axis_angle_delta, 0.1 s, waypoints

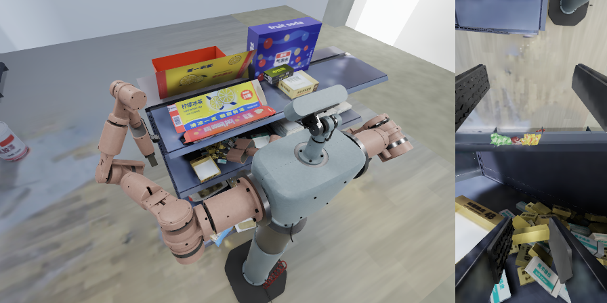R 511 35 81, 79 45 -42, 54 -83 13, 34. L 423 408 305, -2 -2 -100, -100 -6 2, 82. Camera -227 369 1003, 58 -29 -76, -45 -89 0

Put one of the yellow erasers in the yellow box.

right position: -1.8 3.1 0.0; rotation: -0.65 0.59 0.48 0.8; gripper: 2.9
left position: 0.0 0.0 0.0; rotation: 0.00 -0.45 -0.89 0.1
